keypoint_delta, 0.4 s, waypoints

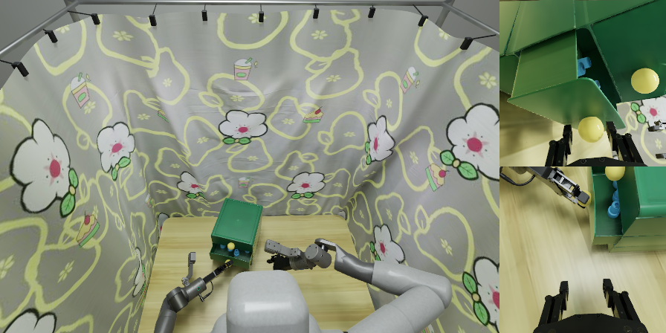R 89 1054 411, -62 77 15, 24 1 97, 44. L -83 1142 457, 73 21 64, 34 -94 -8, 45. Camera 1257, 1 73 68, 100 -1 0

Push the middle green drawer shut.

R500500500499499496501499505 L507499527502495499500504500
